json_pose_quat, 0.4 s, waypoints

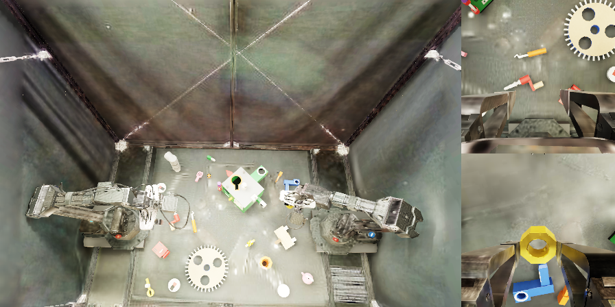R 108 -275 78, 3 8 -100, 19 98 9, 36. L 4 254 273, 1 -29 -96, -100 -1 0, 51. Camera -223 0 1250, 44 0 -90, 2 -100 1
{"right": {"position": [0.108, -0.275, 0.078], "rotation": [0.008, 0.098, 0.994, 0.042], "gripper": 0.036}, "left": {"position": [0.004, 0.254, 0.273], "rotation": [0.102, 0.703, -0.696, 0.105], "gripper": 0.051}}

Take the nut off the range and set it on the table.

{"right": {"position": [0.103, -0.291, 0.053], "rotation": [0.002, 0.107, 0.994, 0.029], "gripper": 0.000}, "left": {"rotation": [0.103, 0.698, -0.701, 0.105], "gripper": 0.050}}
